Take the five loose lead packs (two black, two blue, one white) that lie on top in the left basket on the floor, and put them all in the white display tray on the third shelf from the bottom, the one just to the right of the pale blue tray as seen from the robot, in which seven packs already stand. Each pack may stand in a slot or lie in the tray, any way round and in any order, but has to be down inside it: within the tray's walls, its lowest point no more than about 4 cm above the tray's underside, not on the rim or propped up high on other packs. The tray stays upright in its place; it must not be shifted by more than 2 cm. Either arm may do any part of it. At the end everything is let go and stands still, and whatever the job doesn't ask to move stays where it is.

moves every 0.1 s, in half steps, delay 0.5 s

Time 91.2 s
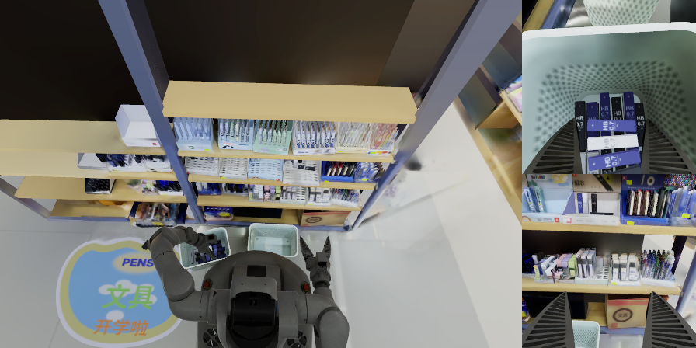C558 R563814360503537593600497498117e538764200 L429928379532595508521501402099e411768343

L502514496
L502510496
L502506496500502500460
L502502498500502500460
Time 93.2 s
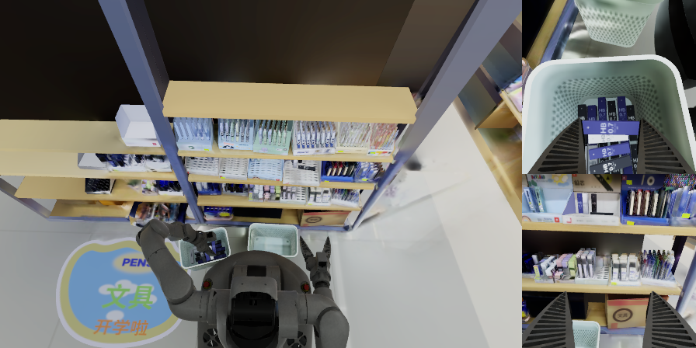C558 R563814360503537593600497498117e538764200 L430912377532594506520500402084e403750345

L496496500
L496500494
L496500494
L496502496
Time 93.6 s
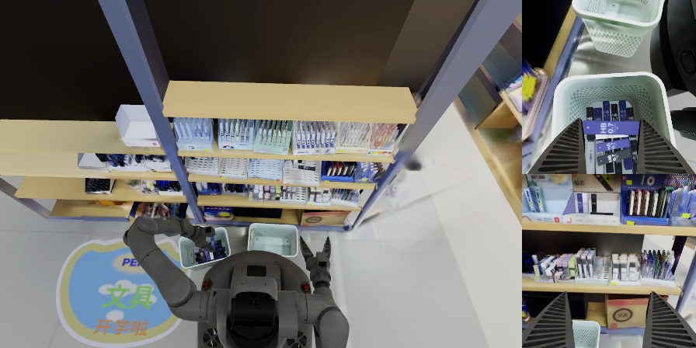C558 R563814360503537593600497498117e538764200 L430900379532594507520501402084e396738343

L496502498
hold
hold
L508492502500498500490
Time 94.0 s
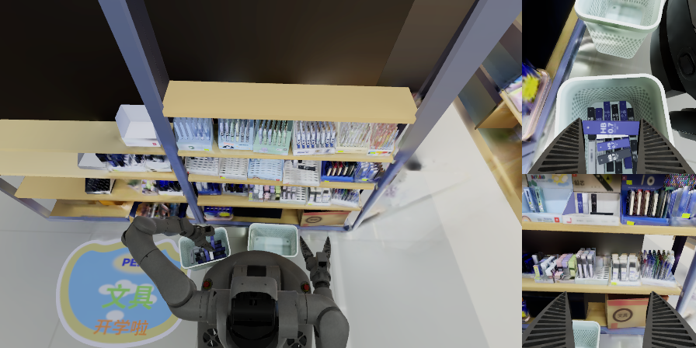C558 R563814360503537593600497498117e538764200 L430898379533594508520501402084e395737343

L518482505502496498490
L545458514506490494490
L563440519508484492490
L579422524509480489490
L583414526509480489490e466458470
L588410529511480487490e468464470
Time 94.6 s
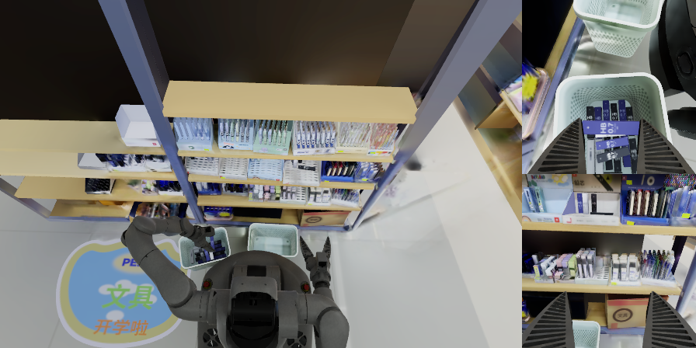C558 R563814360503537593600497498117e538764200 L430898378532594508520501402084e394736342

L583416524511478487490
L585416523509480487490
L589412525509480487490
L587414525511480489490
